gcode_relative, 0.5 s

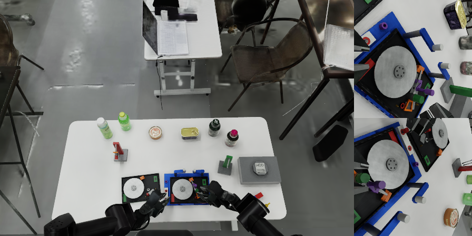R 417 -158 81, 40 67 -63, 85 -52 0, 24. L 386 24 64, 58 -51 -64, -66 -75 0, 18. Camera 70 -49 1437, 49 2 -87, 3 -100 0

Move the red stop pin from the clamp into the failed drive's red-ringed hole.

T1 G91 G1 X0.0 Y0.0 Z0.0 A0.0 B0.0 C0.0 S23.9
T2 G91 G1 X0.0 Y0.1 Z-14.0 A0.0 B0.0 C0.0 S17.2
